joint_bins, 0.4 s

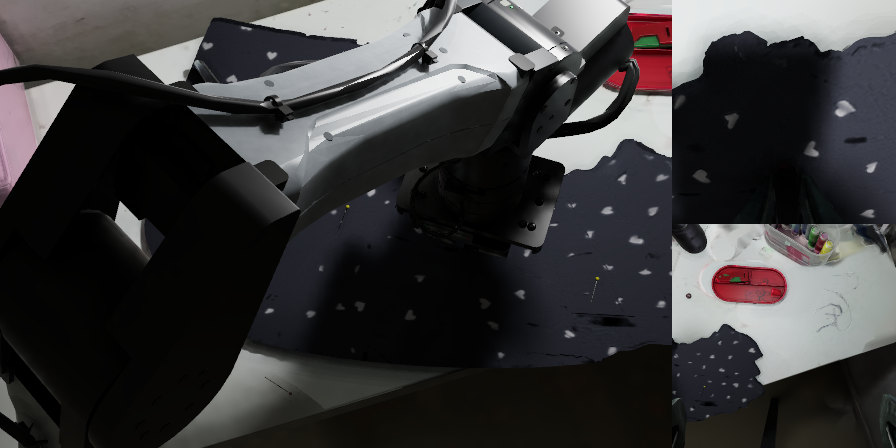R joints -12 77 99 -84 -6 -12, 279 -271 312, 47 1 -88, 3 -100 0, 98. L joints -44 117 83 -57 0 -26, 267 -30 29, -1 2 -100, -31 -95 -1, 15. Camera -1 3 708, 38 10 -92, 3 -100 -9

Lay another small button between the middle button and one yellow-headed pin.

128 128 128 128 128 128 255 128 122 140 110 128 127 68
